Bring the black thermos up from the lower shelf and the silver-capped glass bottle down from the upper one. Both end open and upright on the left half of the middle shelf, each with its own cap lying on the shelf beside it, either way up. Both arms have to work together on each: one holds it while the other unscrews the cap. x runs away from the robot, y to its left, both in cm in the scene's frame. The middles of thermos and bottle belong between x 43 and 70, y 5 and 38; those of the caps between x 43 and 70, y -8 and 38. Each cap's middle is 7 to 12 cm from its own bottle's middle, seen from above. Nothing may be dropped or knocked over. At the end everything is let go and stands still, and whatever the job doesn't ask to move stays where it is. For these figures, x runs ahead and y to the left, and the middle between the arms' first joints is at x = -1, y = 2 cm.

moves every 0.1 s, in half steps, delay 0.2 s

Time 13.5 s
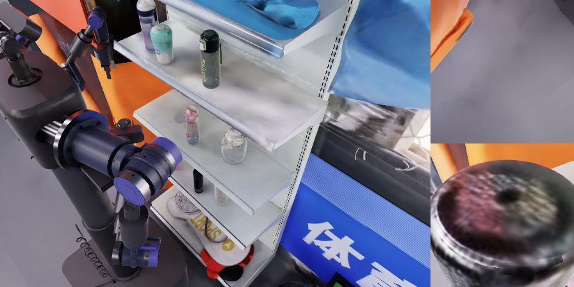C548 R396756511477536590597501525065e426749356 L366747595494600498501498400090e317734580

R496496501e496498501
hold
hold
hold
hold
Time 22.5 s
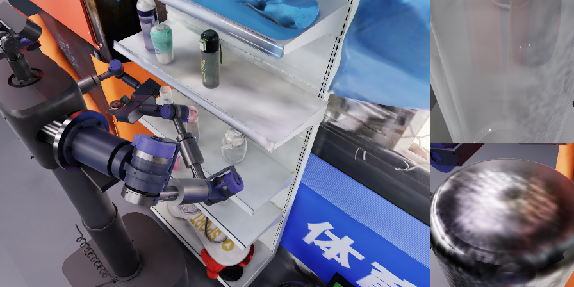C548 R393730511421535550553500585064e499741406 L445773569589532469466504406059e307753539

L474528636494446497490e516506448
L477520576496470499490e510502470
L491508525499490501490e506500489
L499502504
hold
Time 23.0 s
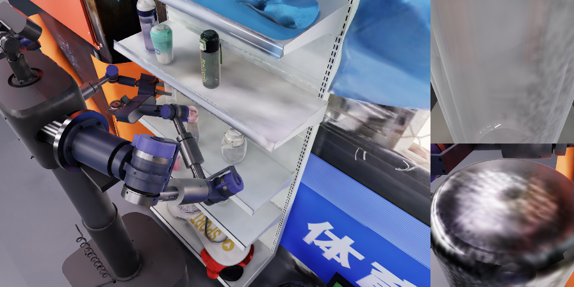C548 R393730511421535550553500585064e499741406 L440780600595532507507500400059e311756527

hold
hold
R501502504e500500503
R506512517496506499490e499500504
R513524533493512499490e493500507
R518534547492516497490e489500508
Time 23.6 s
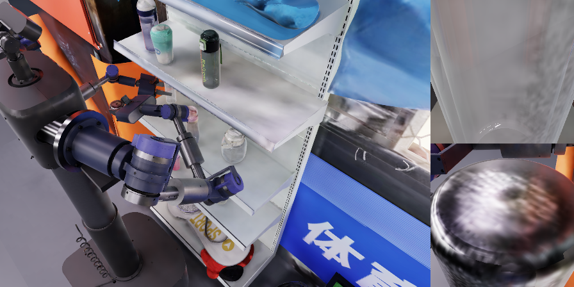C548 R394731513422536551555501584064e498741406 L440780600595532507507500400059e311756526

R525548557489522497490e486500511
R531556568489528497490e484502513
R538564575486532497490e479500515
R545570579486534497490e476500518
R552574581487536496490e474500520
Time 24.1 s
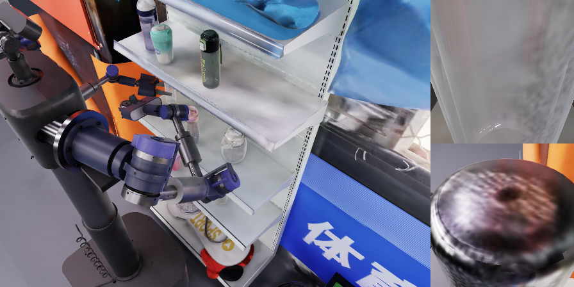C548 R402745529436544563573509568064e494741409 L440780600595532507507500400059e311756526

R556576580487538496490e473498521
R560578578490540496490e472498522
R566576575493540496490e470498521
R566572570494540494490e467498521
R566568564499540493490e466498522
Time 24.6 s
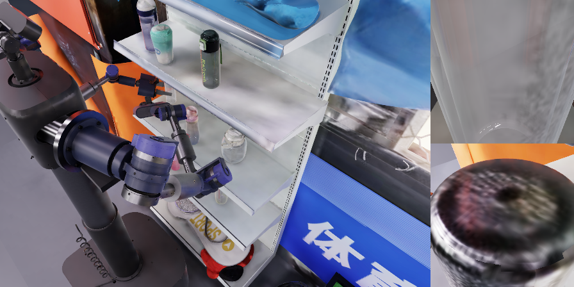C548 R419766551465554577593512534064e487740415 L440780600595532507507500400059e311756526

R565560557501536493490e466496520
R563554550504532493490e466496520
R556546546507530493490e466496520
R549540541509526492490e466494520
R541532536510522493490e467494518
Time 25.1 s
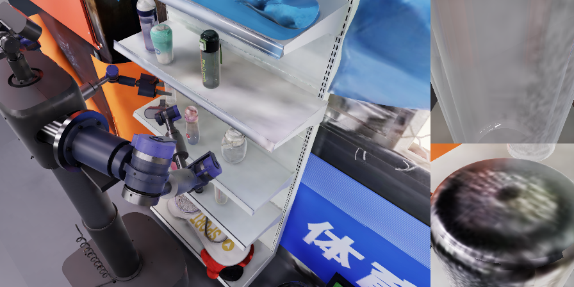C548 R436782565493554584600508503064e479740420 L440780600595532507507500400059e311756526

R534528531511518494490e467494515
R525524526511512494490e469494514
R518518521510510493490e470494513
R514514520510508493490e472494514
R507510518510504493490e474494511
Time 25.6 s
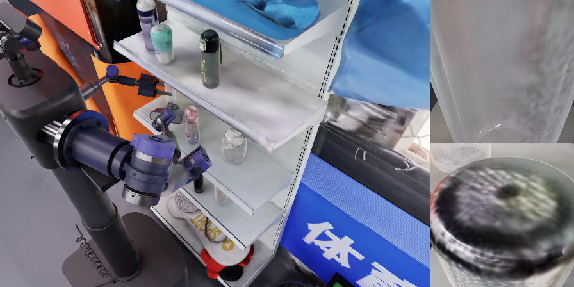C548 R446790574512545588599503485064e470738424 L440780600595532507507500400059e311756526

R503510514509502494490e476494510
R499508510507500496490e480496508
R497506508506500497490e483496506
R497506506e486496506
R497504503503498497490e491498503
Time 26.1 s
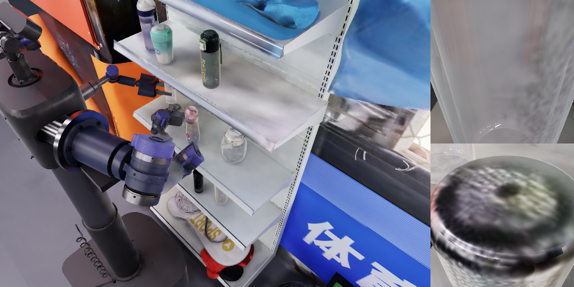C548 R448793578517537591598500481064e464737427 L440780600595532507507500400059e311756526

R497502503e496498501
Re497498503
hold
hold
hold
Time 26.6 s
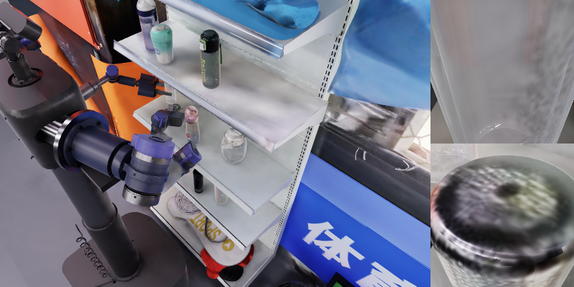C548 R448794578517535592598499482064e462736428 L440780600595532507507500400059e311756526

hold
R500508500 L500506500
R500518500 L500514500
R500518500 L500516500
R499516501 L500516500
R499514501e476498501 L500512500
R500512500e477500500 L500510500e487500510
R499510499 L500506500e484500510
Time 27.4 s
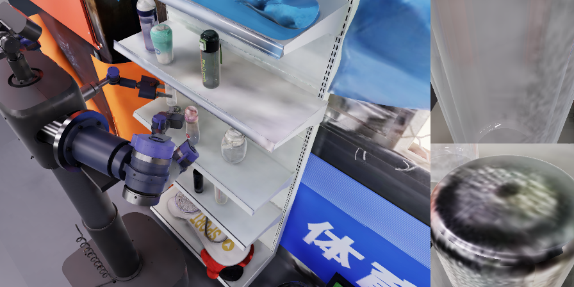C548 R448797579517535592598499482064e460735429 L441783600595532506507499400059e311756527

R499506499 L499506501
R500502500500500500519 L499504501500500500532
R500502500500500500519 L499502501500500500532
R501502499500500500511 L500500500500500500522
hold
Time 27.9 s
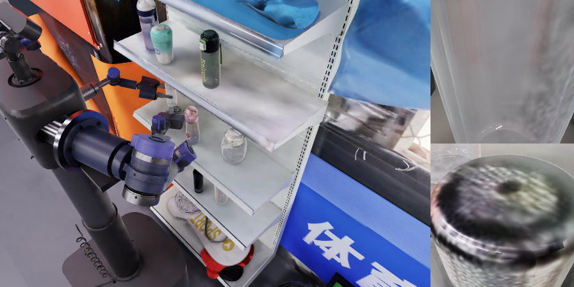C548 R448799579517535592598499482083e457735429 L441784600595531507507499400089e310756528

hold
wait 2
R499492493 L490492499
R497484483 L482484498
R496472465 L466474497
R495460449 L455464497
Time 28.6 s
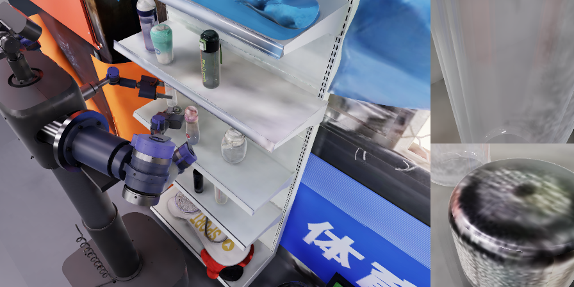C548 R446797578516535592599499483082e458737427 L440782600595530507507500400090e309756527

R495454441 L446458497
R493450436 L442454495
R492450438 L441452494
R492450438 L441452494
R492452441 L445456495
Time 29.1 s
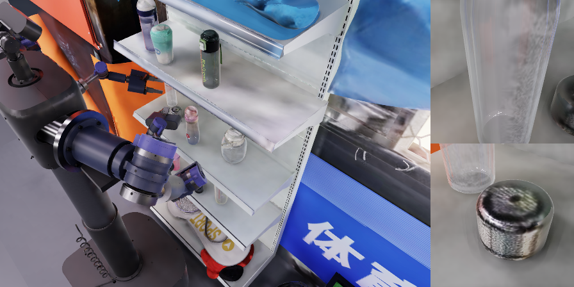C548 R443783562516535592598499483082e467746411 L426769598595530506507499400090e298755525

R493454445 L449460497
R495468460 L463472497
R497482475 L475482500
R500492489e511500497 L487492499e480496506
Re510498504 L497498500e487498504
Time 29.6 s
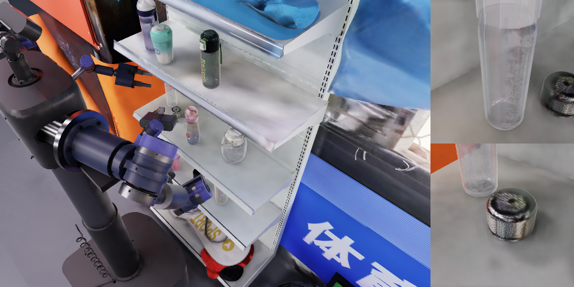C548 R441773551516535592598500483082e471750401 L415760598595531507507500400090e290754523

hold
hold
hold
R494506491501500504500e494504489
R480522469501498513500e482516456
R468542442504496521500e467526418
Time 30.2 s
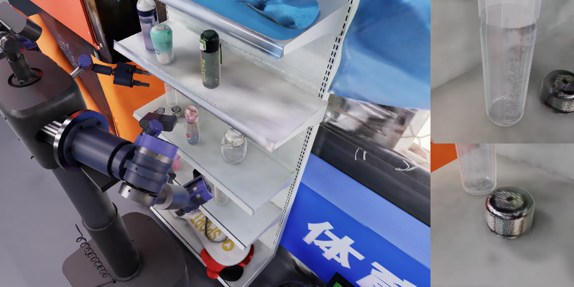C548 R441773549516535592598500482082e471751399 L413760598595531507507500400090e288754524

R461554415505494528500e454530382
R460556394505496531500e446524360
R465552380507498530500e441512350
R472542378507498527500e441498353
R482532388506500523500e448488368
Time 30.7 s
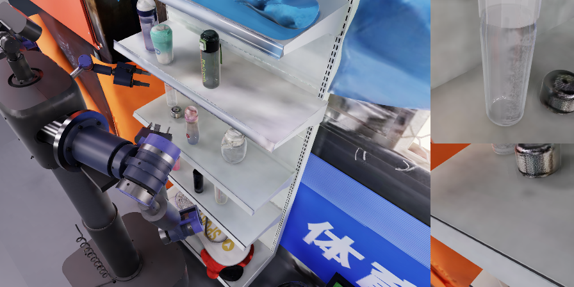C548 R431784526504531595596527488082e460756371 L413760598595531507507500400090e288754524

R489520409506502517500e461484398
R493512442503500511500e476486439
R499506476e490494476
R500502494
hold
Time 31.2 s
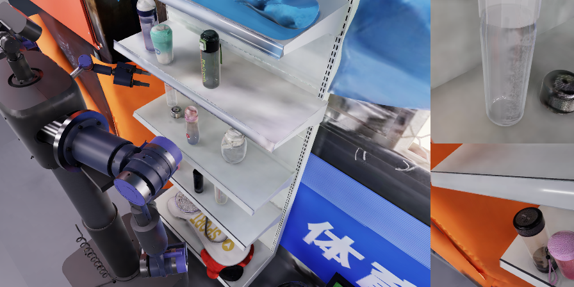C548 R428789507499528596591540489082e451754347 L413760598595531507507500400090e288754524

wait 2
R501520501497500497500e500502506
R511574500487500493500e518506521
R531634495476500487500e544512538
R567670490470504479500e561512553
R612680485469508472500e572510561
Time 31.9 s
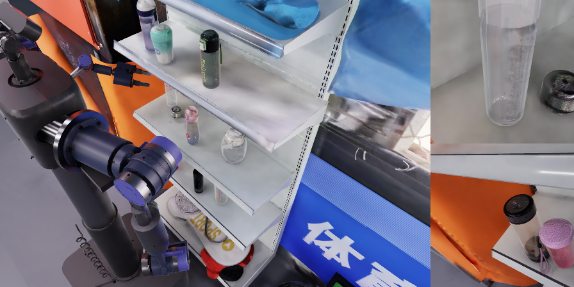C548 R430800506501534594592536486082e453754350 L413760598595531507507500400090e288754524

R646658485473510467500e575506564
R666624485480514466500e569500558
R650582490487512470500e555498547
R598540496493506482500e534498528
R538512499499502493500e514498511
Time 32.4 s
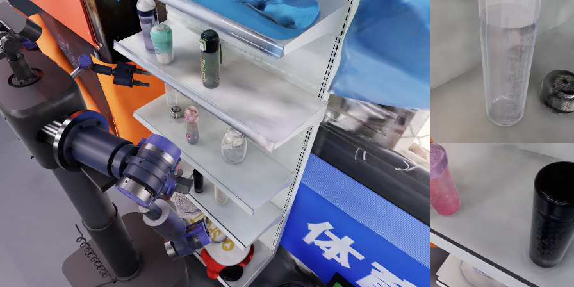C548 R464842502522553582595506471082e470756364 L413760598595531507507500400090e288754524

R506502500
hold
hold
hold
R506506509
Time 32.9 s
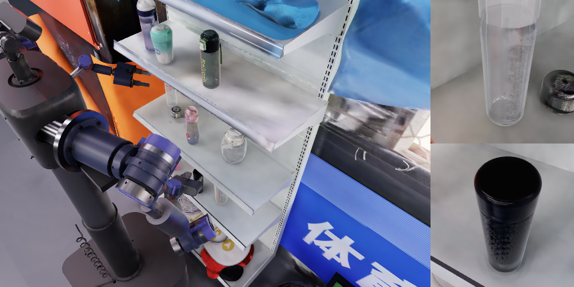C548 R472845501526553581595501469082e474756368 L413760598595531507507500400090e288754524

R508512517
R507514521
R506514523
R507514524
R507514524
R506512523
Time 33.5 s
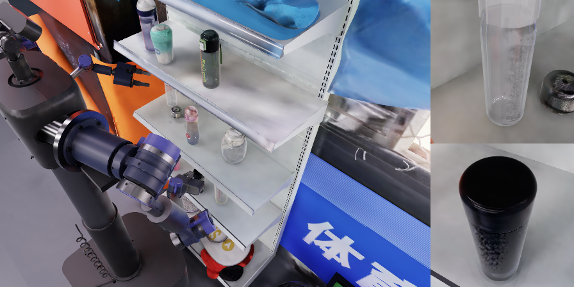C548 R476849505527553580595500468082e473756373 L413760598595531507507500400090e288754524

R504508516
R504508516499500499506
R506514520499500499506
R506514523
R504512524
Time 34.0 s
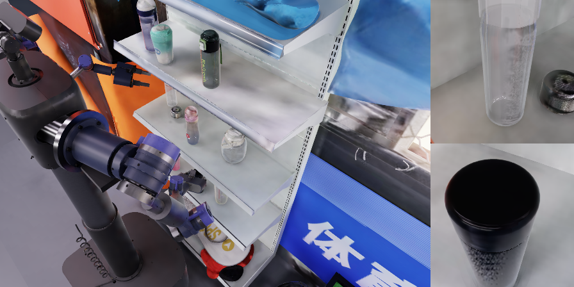C548 R478853511527554580595499468088e472755381 L413760598595531507507500400090e288754524

R507514524
R504508516
R503506517
R506512520e480494534
R503506514500500500460e483496520
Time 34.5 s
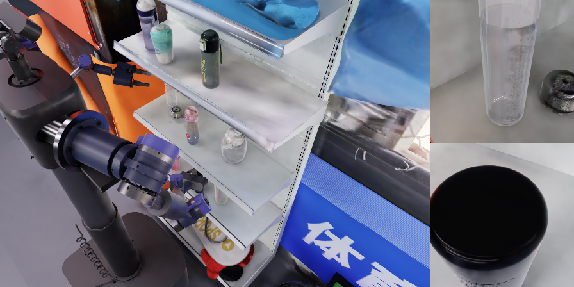C548 R480856516527554580595499468088e470754389 L413760598595531507507500400090e288754524

R496500504500500500460
R497500500500500500460
R500500500500500500460
R500500500500500500460
R497500500500500500460
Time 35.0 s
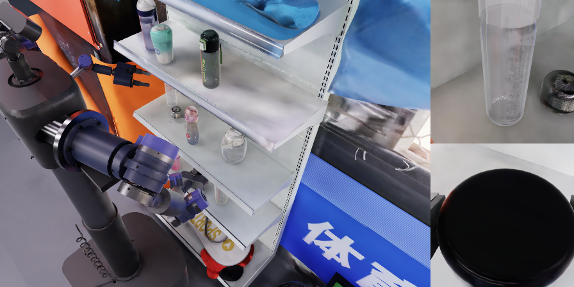C548 R480857517527554580595499468059e468753392 L413760598595531507507500400090e288754524

R499492499
R499484499
R486470486
R475456472
R458450449
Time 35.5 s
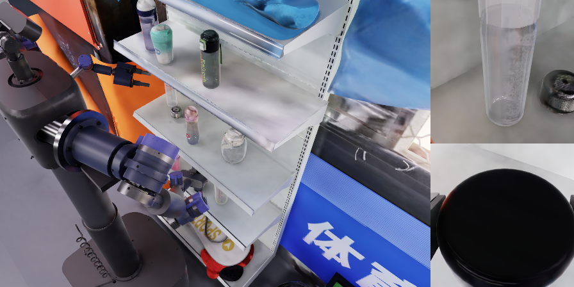C548 R478852517527553580595498469058e467754386 L413760598595531507507500400090e288754524

R441448435
R440448433
R438448435
R456464450
R472480469
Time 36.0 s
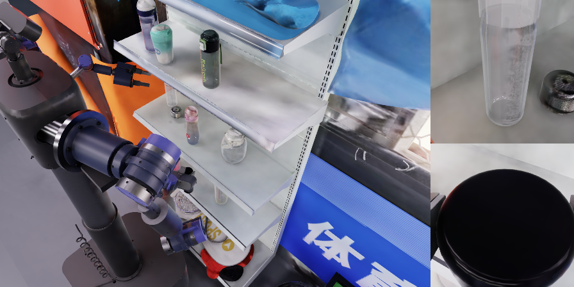C548 R463837503527553580595499469058e465756366 L413760598595531507507500400090e288754524

R489490483
R497498494
hold
hold
hold
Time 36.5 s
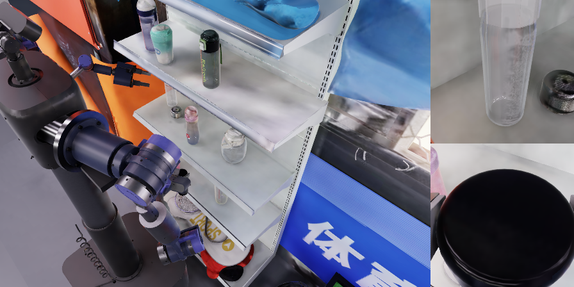C548 R459834499527554580595500468058e463756359 L413760598595531507507500400090e288754524

R494488497
R489474497
R475448494501498501490
R463426488
R459418487500496500490
R459416487
R459414487501498501490
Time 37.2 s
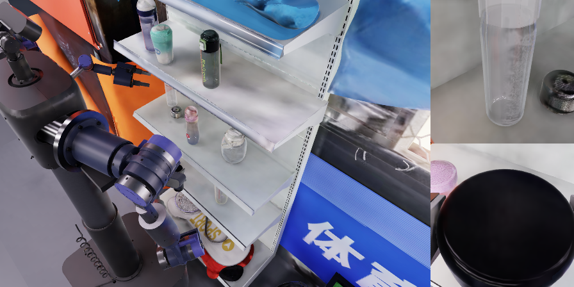C548 R452818497525553581596499471058e463756355 L413760598595531507507500400090e288754524

R456414487500496503490
R456416501
R459418515500498500490
R457422534
R456424552501498501490
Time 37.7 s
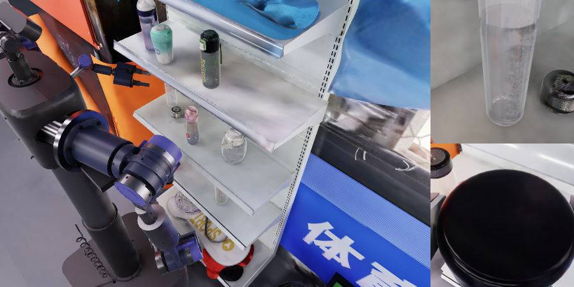C548 R441796495523554581596499473058e461756355 L413760598595531507507500400090e288754524

R456424558
R457426559501496501490
R456426561
R457424559
R457426556500498500490
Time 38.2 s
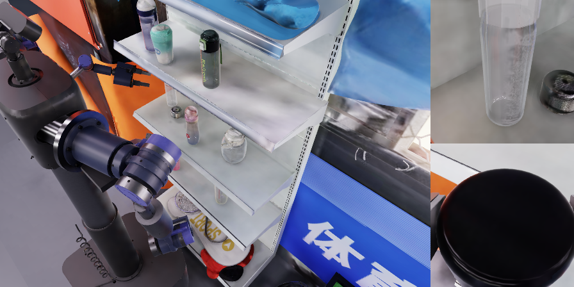C548 R429777510521554582597500476058e453756370 L413760598595531507507500400090e288754524

R460430554500496500490
R471448539
R481466527
R490484513e508496526
R497494503e515500513
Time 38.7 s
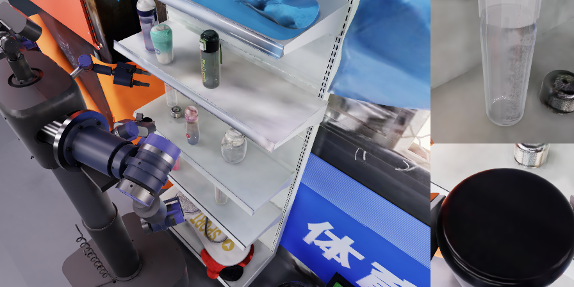C548 R421762522519554582597499477058e445754386 L413760598595531507507500400090e288754524

hold
hold
hold
L501508490500502500500e500500497
L509528458499512501500e497500494
L513552417499526504500e494500494
